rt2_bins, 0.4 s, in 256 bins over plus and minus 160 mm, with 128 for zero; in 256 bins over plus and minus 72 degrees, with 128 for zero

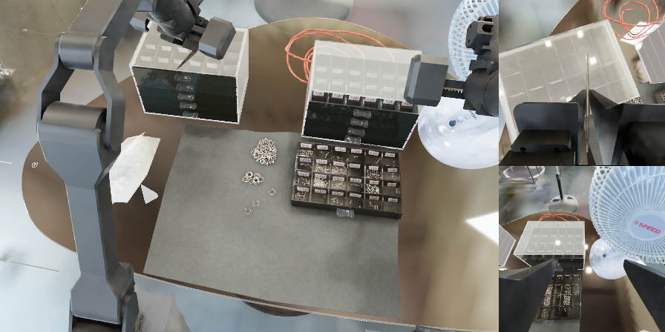R 356 -232 276, 77 -1 -64, -1 -100 0, 85. L 483 201 181, 41 -16 -90, -33 -94 1, 3. Camera -119 -1 702, 55 9 -83, 16 -99 0

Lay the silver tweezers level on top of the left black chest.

0 128 128 128 128 128 128 3 152 141 126 129 128 141 255
